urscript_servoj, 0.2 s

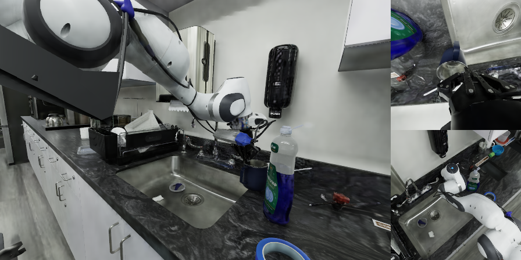R joints -13 58 0 -60 -1 137 3, 839 -193 234, 31 -9 -95, 27 96 0, 6. Camera 204 -410 471, 78 61 -16, 62 -79 3
servoj([-0.2246, 1.0151, 0.0028, -1.0429, -0.0184, 2.3929, 0.0590])
rq_move(237)

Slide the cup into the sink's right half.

servoj([-0.1417, 0.7796, -0.0199, -1.3900, -0.0399, 2.5171, 0.1493])
rq_move(254)
